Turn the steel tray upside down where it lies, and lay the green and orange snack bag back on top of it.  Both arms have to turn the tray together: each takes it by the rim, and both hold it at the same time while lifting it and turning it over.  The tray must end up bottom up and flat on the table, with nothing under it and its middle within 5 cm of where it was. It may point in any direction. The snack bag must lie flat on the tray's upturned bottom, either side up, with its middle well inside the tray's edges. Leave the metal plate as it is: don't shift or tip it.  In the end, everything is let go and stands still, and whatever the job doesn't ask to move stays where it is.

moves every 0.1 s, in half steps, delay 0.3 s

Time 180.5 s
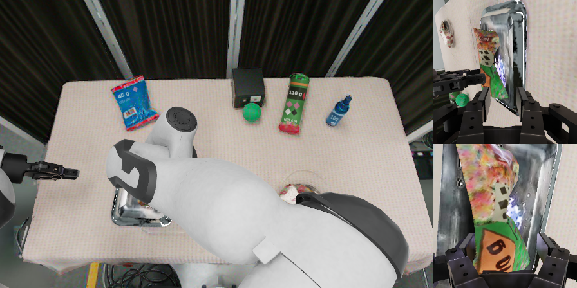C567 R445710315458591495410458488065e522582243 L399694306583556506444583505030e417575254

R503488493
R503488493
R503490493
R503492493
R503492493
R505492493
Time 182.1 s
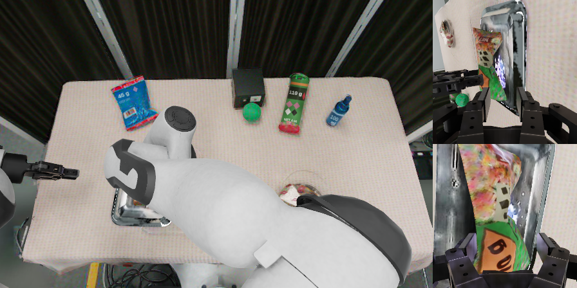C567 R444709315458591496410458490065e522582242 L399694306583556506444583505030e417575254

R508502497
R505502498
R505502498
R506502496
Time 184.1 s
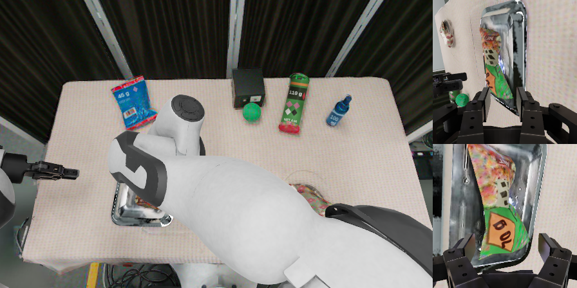C567 R449697316458591497410457491072e527575238 L399694306583556506444583505030e417575254

R513412490
R509448489
R506478490
R508500492
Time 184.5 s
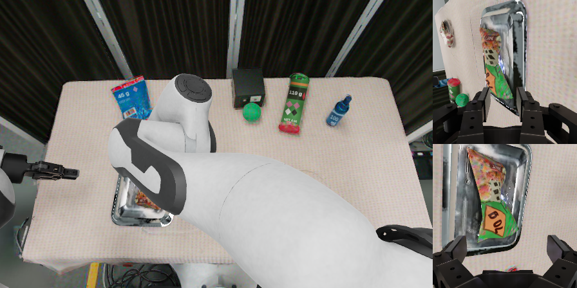C567 R452680316457590496410457491085e534568232 L399694306583556506444583505030e417575254

R506510496
R505510498
R504506500
R504504502
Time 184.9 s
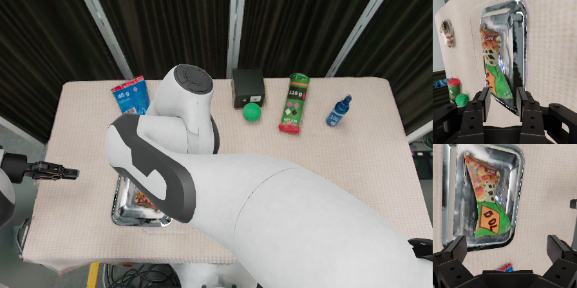C567 R453675315457590496410457491085e537566229 L399694306583556506444583505030e417575254

R504504502
R504504502
R504504502
R504504502
R502504501
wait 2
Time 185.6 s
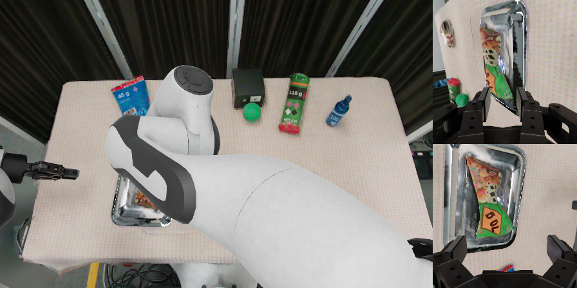C567 R453675315458591496410458491085e537566229 L399694306583556506444583505030e417575254

hold
R497502503
R497502503
R497502503
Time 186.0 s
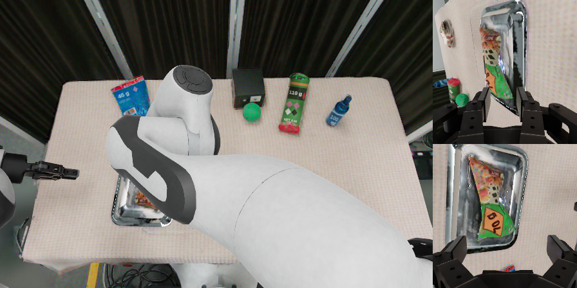C567 R453675315459591495409459491085e537566229 L399694306583556506444583505030e417575254

R498502504
R498502504
R498502504
R498502504
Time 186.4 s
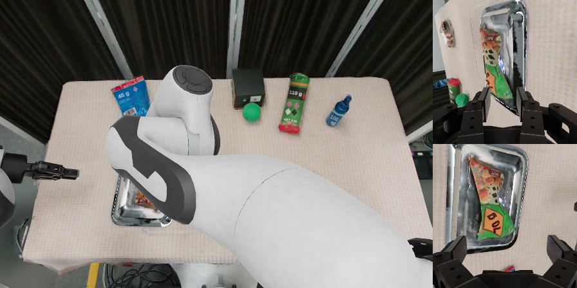C567 R453675315459591495409459491085e537566229 L399694306583556506444583505030e417575254

R498500504
R498502504
R497500503
R497500503
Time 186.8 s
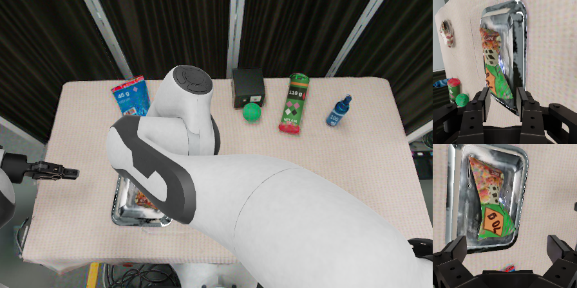C567 R454675315459591495409459491085e537566229 L399694306583556506444583505030e417575254

done
